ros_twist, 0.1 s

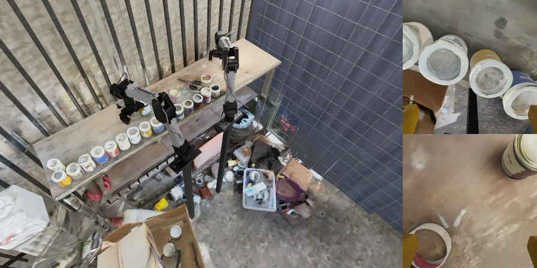R 369 -506 717, 25 -22 -94, -74 -67 -4, 94. L 337 286 765, 3 1 -100, 23 -97 0, 93. Camera -551 646 1816, 40 -42 -81, -72 -69 0

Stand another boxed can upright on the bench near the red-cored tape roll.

right_twist: {linear: {x: 0.084, y: 0.186, z: 0.023}, angular: {x: -0.07, y: 0.02, z: 0.67}}
right_gripper: {position: 0.094}
left_twist: {linear: {x: -0.147, y: 0.229, z: -0.095}, angular: {x: -0.02, y: 0.00, z: 0.75}}
left_gripper: {position: 0.094}
